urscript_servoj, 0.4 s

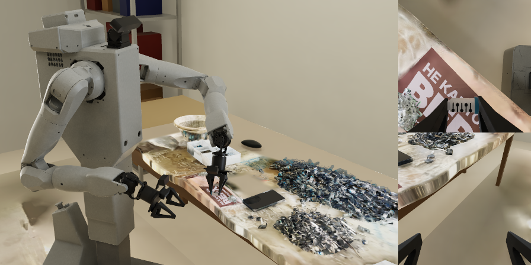R joints 31 -4 -3 127 -5 -27 1, 444 -239 42, 93 3 -36, 3 -100 -2, 89. L joints 71 34 -95 -98 43 48 31, 527 -52 41, 2 -40 -92, -100 -6 0, 30. Torso joints -275. Base. Camera 1044 -1594 886, -33 88 -34, 93 36 0
servoj([0.5444, -0.0677, -0.0445, 2.2110, -0.0888, -0.4627, 0.0227]) # right
rq_move(3) # right
servoj([1.2396, 0.5974, -1.6602, -1.7038, 0.7488, 0.8426, 0.5357]) # left
rq_move(169) # left
set_torso([-0.275])
set_base([0.000, 0.000, 0.0000])

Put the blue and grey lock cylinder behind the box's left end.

servoj([1.2792, 0.6073, -1.6332, -1.7332, 0.7625, 0.8686, 0.5481]) # left
rq_move(255) # left
